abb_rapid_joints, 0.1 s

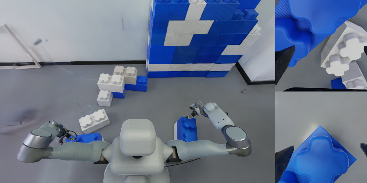R joints -65 -30 -1 98 74 -21 -40, 380 -508 420, 25 18 -95, 60 -80 1, 101. L joints 58 50 34 -111 109 1 -37, 193 556 418, 14 -11 -98, 61 79 0, 101. Camera -127 12 1595, 55 -2 -84, -1 -100 1
T_ROB_R: MoveAbsJ [-65.4,-30.3,-0.7,97.9,73.7,-21.2,-39.7], vmax, fine, tool0;
T_ROB_R: g_MoveTo 101.4;
T_ROB_L: MoveAbsJ [58.0,49.7,34.5,-110.5,109.4,1.0,-36.7], vmax, fine, tool0;
T_ROB_L: g_MoveTo 101.4;

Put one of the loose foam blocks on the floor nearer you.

T_ROB_R: MoveAbsJ [-65.2,-30.4,-0.9,97.9,73.8,-21.1,-39.9], vmax, fine, tool0;
T_ROB_L: g_MoveTo 99.2;
